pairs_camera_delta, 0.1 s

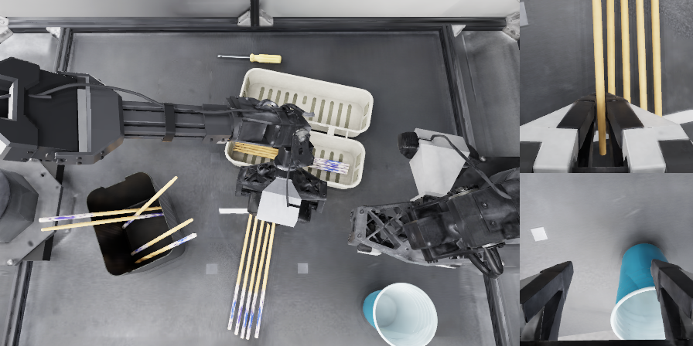R 190 100 522, -1 29 96, 99 17 -4, 55. L 26 90 665, -11 74 67, -98 -19 5, 2. Camera 691, 0 -28 -96

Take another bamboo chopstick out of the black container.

R: position x=+0 y=+0 z=+0 rotation rx=-0.1 ry=+0.0 rz=+0.1 grip=+1 | L: position x=-2 y=+3 z=+0 rotation rx=-0.1 ry=+0.1 rz=+0.4 grip=-2
